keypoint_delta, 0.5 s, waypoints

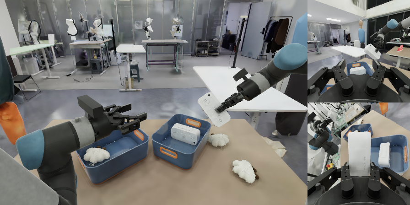R 260 321 603, -81 57 -13, 20 48 85, 43. L -59 262 480, 73 3 68, 68 1 -73, 72. Camera 554, 0 43 90, 100 0 0

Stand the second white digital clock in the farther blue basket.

R394515515512438443454410424 L507502498502491501493494505
